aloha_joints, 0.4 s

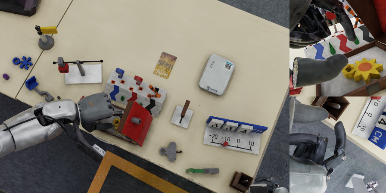R joints 5 -35 29 -101 9 -17 12, 343 -248 109, 9 76 -65, 98 4 18, 13, tips -39 153 33, -10 163 83, -19 121 31, -40 123 35, -59 115 34. L joints -11 35 -42 -82 -45 8 -19, 324 194 57, 18 -36 -91, -72 58 -37, 29, tips 44 -119 87, 41 -154 120, 16 -111 61, -1 -116 67, -23 -112 66. Camera 140 -5 1228, 25 13 -96, 47 -88 0
[-0.189, 0.605, -0.736, -1.438, -0.785, 0.139, -0.338, 0.32, 0.044, -0.119, 0.087, 0.041, -0.154, 0.120, 0.016, -0.111, 0.061, -0.001, -0.116, 0.067, -0.023, -0.112, 0.066, 0.081, -0.612, 0.507, -1.763, 0.165, -0.294, 0.210, 0.22, -0.039, 0.153, 0.033, -0.010, 0.163, 0.083, -0.019, 0.121, 0.031, -0.040, 0.123, 0.035, -0.059, 0.115, 0.034]

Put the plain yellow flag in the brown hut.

[-0.165, 0.661, -0.716, -1.536, -0.759, 0.101, -0.309, 0.38, 0.044, -0.120, 0.087, 0.041, -0.154, 0.120, 0.016, -0.111, 0.061, -0.001, -0.116, 0.067, -0.023, -0.112, 0.066, 0.081, -0.612, 0.507, -1.763, 0.165, -0.294, 0.210, 0.25, -0.039, 0.153, 0.033, -0.010, 0.163, 0.083, -0.019, 0.121, 0.031, -0.040, 0.123, 0.035, -0.059, 0.115, 0.034]
